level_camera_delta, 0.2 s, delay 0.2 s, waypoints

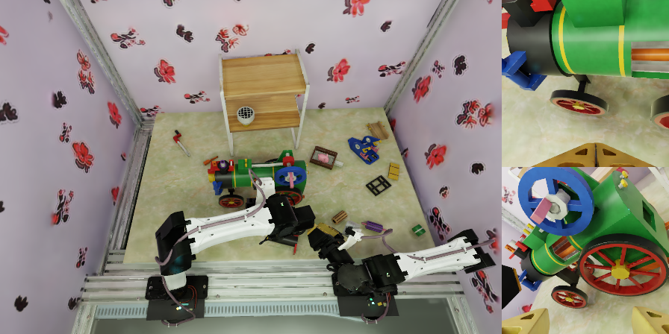R 180 772 265, -43 12 90, 67 71 23, 46. L -11 759 345, -34 62 71, 94 28 20, 0. Camera 961, -2 85 53, 100 2 0

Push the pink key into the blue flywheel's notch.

R500501500500500501501 L440522518512490513500
